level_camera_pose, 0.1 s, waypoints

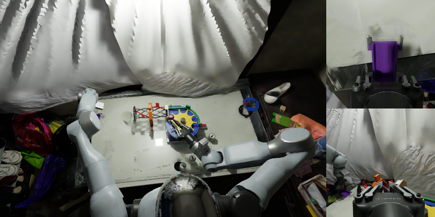R 45 959 427, -60 15 78, 80 16 58, 15. L -526 1215 564, -35 94 2, -6 0 -100, 54. Camera 1230, 0 89 46, 100 0 0
R511740357440515578580516558015 L368804391465594502494500400054

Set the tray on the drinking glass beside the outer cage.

R511740357439515578579516559015 L372793390466594502494500400013
